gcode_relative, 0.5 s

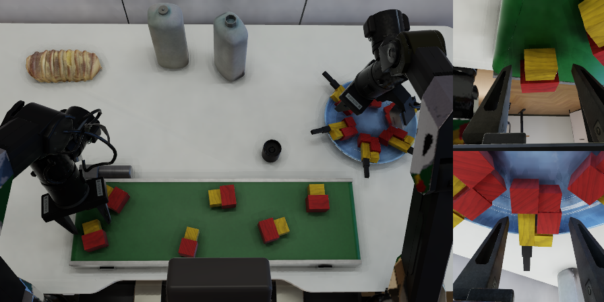R 431 -265 43, 16 19 -97, -75 66 1, 56. L 160 233 65, -38 -16 -91, 32 -95 3, 58. Camera 1 2 865, 35 -2 -94, 0 -100 2

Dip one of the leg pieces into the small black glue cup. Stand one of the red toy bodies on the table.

T1 G91 G1 X1.6 Y1.1 Z-8.3 A0.0 B1.1 C0.0 S51.0
T2 G91 G1 X-2.9 Y-1.3 Z-7.6 A0.4 B0.6 C-0.2 S53.5
